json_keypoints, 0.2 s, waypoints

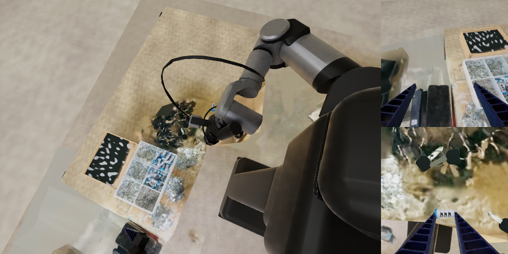R 287 -140 19, 29 4 -95, 13 -99 0, 34. L 412 326 158, 80 -11 -59, -13 -99 1, 103. Camera 272 68 761, 12 -27 -96, -93 -38 -1
{"right": {"points": [252.2, -145.2, 133.7, 283.8, -113.1, 19.2, 291.0, -167.2, 19.0]}, "left": {"points": [316.3, 339.3, 229.0, 404.0, 264.7, 158.8, 420.0, 387.0, 157.1]}}

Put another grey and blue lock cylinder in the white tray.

{"right": {"points": [252.1, -145.4, 133.6, 284.6, -119.4, 19.1, 290.2, -161.0, 19.0]}, "left": {"points": [316.4, 339.3, 229.2, 404.0, 264.7, 158.8, 420.0, 387.0, 157.1]}}
